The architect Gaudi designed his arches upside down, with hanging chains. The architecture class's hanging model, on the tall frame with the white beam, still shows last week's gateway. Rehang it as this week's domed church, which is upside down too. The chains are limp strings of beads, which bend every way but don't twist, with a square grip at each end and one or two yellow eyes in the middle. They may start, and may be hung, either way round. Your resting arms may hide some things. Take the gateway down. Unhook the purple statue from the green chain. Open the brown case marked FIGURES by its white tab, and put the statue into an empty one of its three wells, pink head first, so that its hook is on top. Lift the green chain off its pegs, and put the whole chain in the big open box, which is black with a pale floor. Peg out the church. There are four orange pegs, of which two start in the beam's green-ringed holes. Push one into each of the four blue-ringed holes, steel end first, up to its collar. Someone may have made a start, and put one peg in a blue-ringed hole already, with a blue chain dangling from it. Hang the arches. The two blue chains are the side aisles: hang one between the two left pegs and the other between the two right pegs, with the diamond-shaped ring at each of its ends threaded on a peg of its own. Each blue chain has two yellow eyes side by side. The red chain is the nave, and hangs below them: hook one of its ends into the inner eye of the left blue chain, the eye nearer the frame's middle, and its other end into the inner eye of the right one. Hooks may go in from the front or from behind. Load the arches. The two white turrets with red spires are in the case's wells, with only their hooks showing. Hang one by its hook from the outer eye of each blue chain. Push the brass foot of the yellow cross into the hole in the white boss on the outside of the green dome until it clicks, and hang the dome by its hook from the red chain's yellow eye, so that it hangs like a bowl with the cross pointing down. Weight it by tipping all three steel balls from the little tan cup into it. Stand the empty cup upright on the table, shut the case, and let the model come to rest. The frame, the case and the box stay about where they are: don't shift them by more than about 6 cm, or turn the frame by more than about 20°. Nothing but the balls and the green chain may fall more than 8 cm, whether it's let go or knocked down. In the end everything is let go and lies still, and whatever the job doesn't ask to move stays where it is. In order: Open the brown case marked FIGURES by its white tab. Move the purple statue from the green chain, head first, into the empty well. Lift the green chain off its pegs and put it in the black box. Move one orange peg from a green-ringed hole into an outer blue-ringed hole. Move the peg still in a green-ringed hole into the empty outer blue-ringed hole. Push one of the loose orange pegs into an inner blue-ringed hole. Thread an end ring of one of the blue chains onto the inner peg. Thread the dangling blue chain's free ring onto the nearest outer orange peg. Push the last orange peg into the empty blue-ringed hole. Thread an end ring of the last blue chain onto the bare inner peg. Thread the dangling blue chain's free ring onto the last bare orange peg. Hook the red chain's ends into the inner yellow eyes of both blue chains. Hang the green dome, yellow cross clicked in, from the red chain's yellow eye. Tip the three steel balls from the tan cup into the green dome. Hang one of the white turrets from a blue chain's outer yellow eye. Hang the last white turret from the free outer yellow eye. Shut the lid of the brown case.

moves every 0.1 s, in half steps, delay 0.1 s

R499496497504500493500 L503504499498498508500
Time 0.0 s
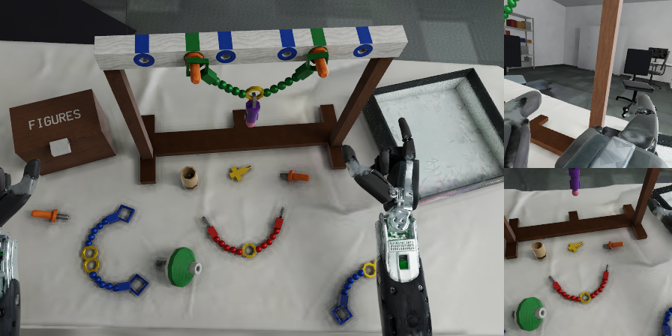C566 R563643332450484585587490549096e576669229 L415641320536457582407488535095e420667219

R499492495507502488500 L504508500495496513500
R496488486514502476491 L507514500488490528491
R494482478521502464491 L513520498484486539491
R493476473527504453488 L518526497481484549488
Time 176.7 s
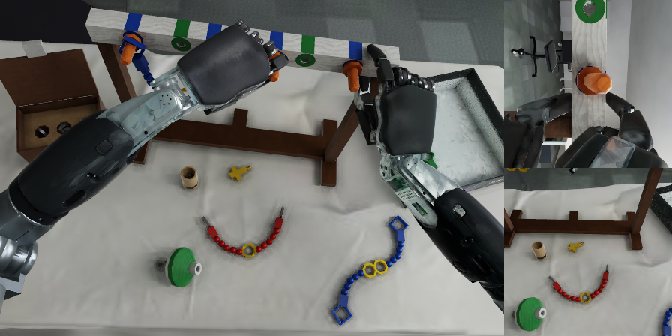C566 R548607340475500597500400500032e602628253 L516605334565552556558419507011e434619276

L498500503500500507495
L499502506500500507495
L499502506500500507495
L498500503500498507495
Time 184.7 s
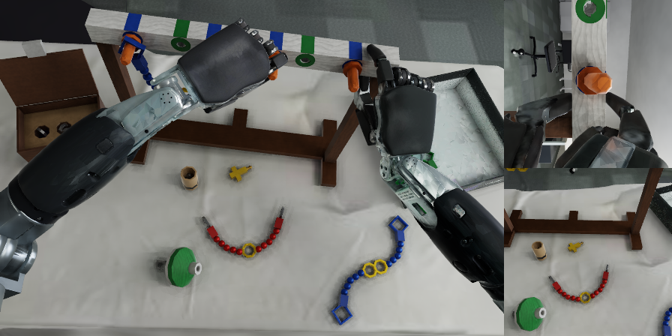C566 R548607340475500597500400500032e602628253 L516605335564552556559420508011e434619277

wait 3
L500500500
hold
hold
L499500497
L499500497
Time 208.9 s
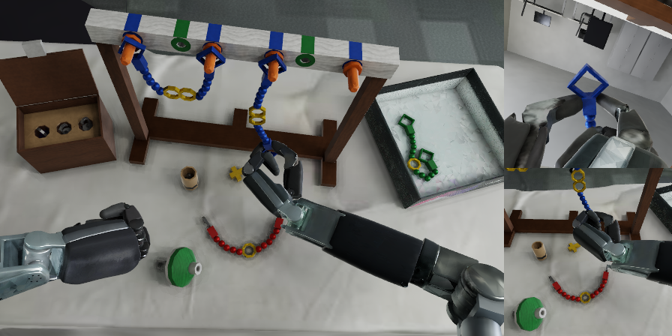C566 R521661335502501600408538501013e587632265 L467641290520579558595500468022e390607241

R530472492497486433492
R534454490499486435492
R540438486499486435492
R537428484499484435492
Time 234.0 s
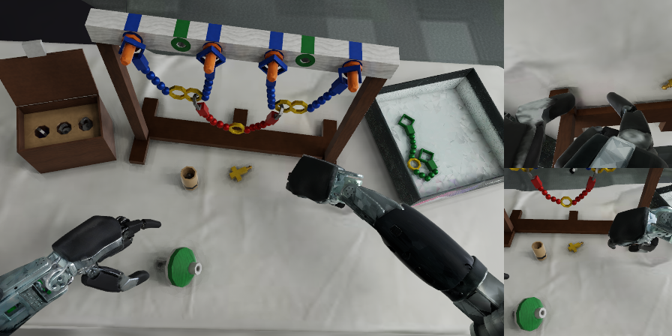C566 R539676318509594533404500526037e596637255 L469670287576565509518466592076e391636227

L490516485482498487505
L493510489485500489505
L493508492487500490500
Re501488505 L496504495494498494500
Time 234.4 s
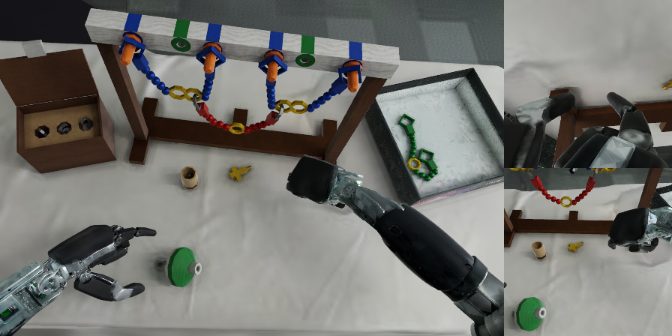C566 R539676318509594533404500526037e596636255 L467673284582557500515478596080e391637224

Re501488505
R503498502
hold
hold
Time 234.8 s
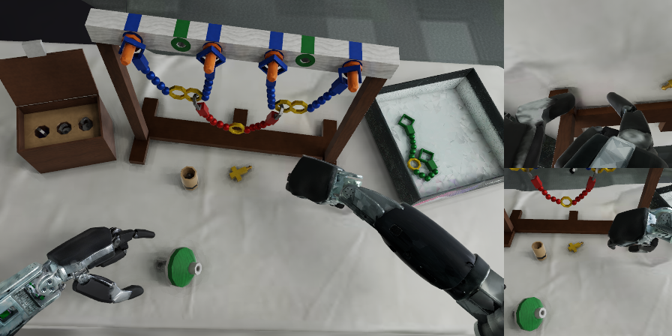C566 R539676318509594533403500526037e596635256 L466673283583556500514479597080e392638223

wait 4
R489502503500508500500 L507504500
R478502506500514500500 L514510499
R453506510499526502500 L532524500
R435510513499538502500 L546534501
R419512516499542502500e433508544 L547532499
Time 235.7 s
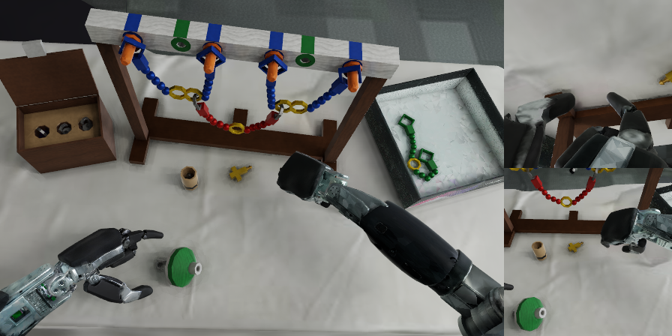C566 R533677320515594531409500542037e590637259 L471676284583556501514479597080e394642225

R416512518500546500500e426492552 L541530501
R416508518501546498500 L534526501
R414510517500546500500 L531522499
R430510524502540497500 L521516500
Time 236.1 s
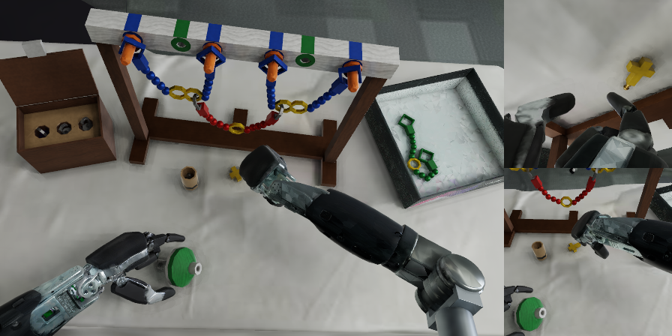C566 R514680324524595522434500575037e573635270 L480682284583556501514479597080e399648228

R443512527502532497500 L513510501
R462520526501524498500 L504506500499500502489
R475524527500518500500 L501504498499500502489
R487524518500510500500e462494506 L500504500499500502483
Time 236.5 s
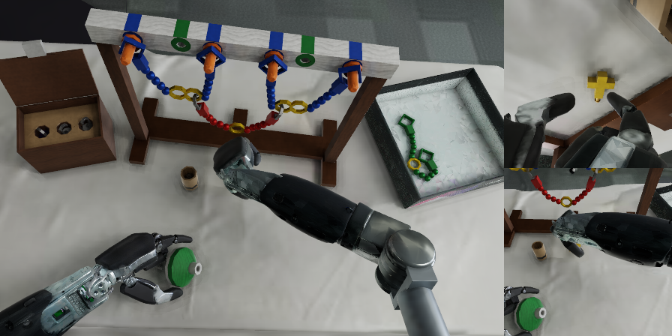C566 R507684329529594518448500586037e560631275 L482683284583556500514479597078e401650228

R492522509e476488505 L500504500500500500487
R500514507 L500502500500500500482
R499512502 L498502499499500502482
R498506499500498500492 L498504499499500502482
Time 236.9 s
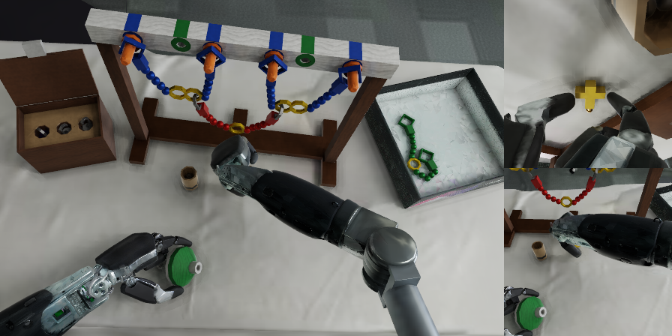C566 R506687332530594517451500587037e555630276 L482683284583555501514479597068e401650228

R498504496500500500492
R498502496
hold
hold
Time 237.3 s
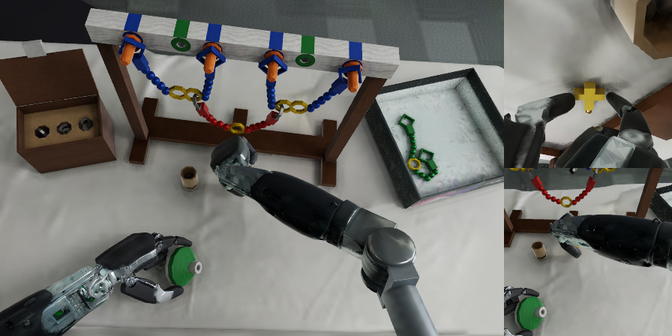C566 R506688332530594518451499587036e555630276 L482683284583555501513479597068e401650228

hold
R499502497498498499488
R500502500498498499488
R500502500500500500495
R500502500500500500495
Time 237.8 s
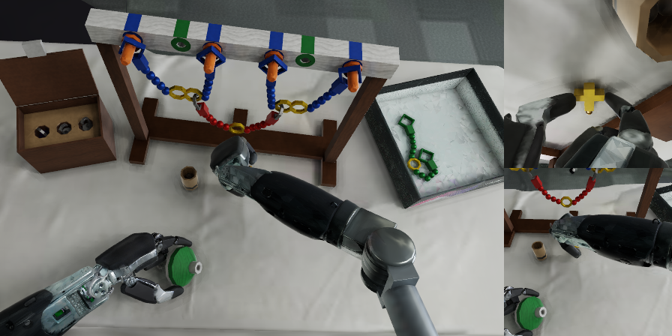C566 R506688331530594517450500587031e555631276 L482683284583556501513479597068e401650229

R498502499500500500495
R498502499500500500484
hold
hold
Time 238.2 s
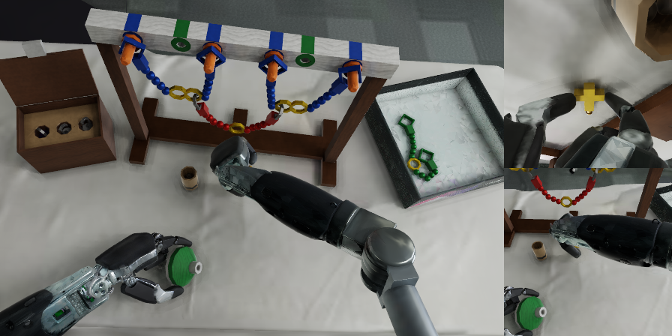C566 R506688331530594517451500587031e555630276 L482683284583556501514479597068e401650229

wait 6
R500490496 L497490501503502502490
R500480493 L498480503507504504490
R511470481500490500490 L498452511515508506490
R521466468500478500490 L498430515524510507490
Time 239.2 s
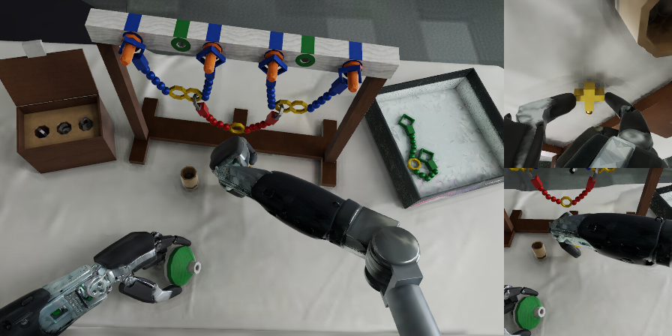C566 R506685330530594517449500586031e557629276 L481681284582558500516476596068e400648229

R541470461497462498490e572446503 L502442517539514513490
R552476458492450493490e574436499 L505462512547518518490
R563478463491442488490 L508470509552522518490
R566484462487438490490 L508474509555524520490
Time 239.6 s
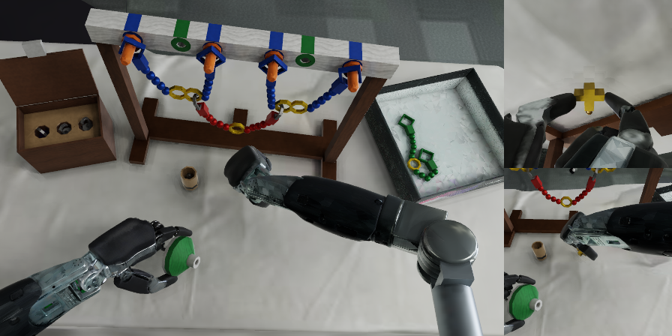C566 R514680321526594522425506566031e571619276 L481671287575566510531453582068e397643234

R568484463487438490490 L511474509555524520490
R567484465488438489490e554448478 L513474510555524520490
R564484465488438489490e548450477 L512478511555524520490
R564484465488438489490 L512480511555524520490
